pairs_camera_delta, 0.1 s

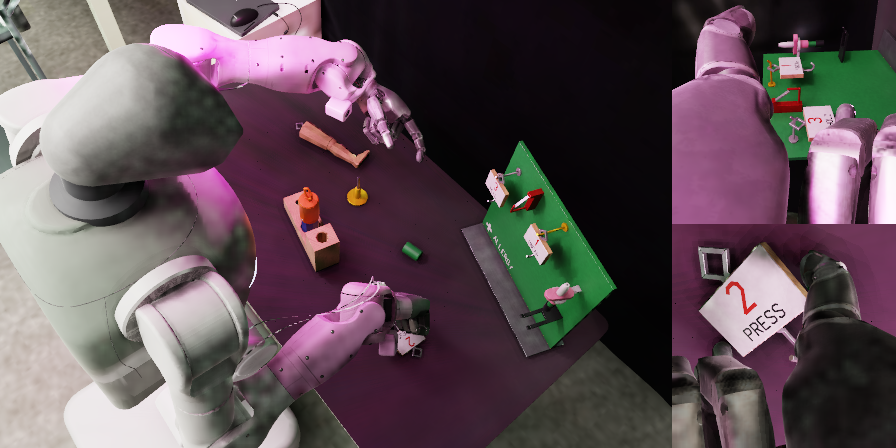R 152 244 1179, 27 79 56, -81 50 -31, 79, tips -60 -52 201, -58 -147 200, -26 -78 97, -6 -81 91, 13 -87 80. L 128 -144 1124, 9 94 -34, 65 21 73, 84, tips -61 52 195, -65 151 194, -28 80 95, -8 83 91, 11 89 81. Camera 1156, 0 -51 -86

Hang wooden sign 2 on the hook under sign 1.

R: position x=+0 y=+0 z=+0 rotation rx=-0.1 ry=-0.1 rz=+0.1 grip=-3 thumb thumb_x=+0 thumb_y=+0 thumb_z=+0 index index_x=+0 index_y=-1 index_z=+0 | L: position x=+0 y=+0 z=+0 grip=+2 thumb thumb_x=+0 thumb_y=+0 thumb_z=+0 index index_x=+0 index_y=-1 index_z=+0
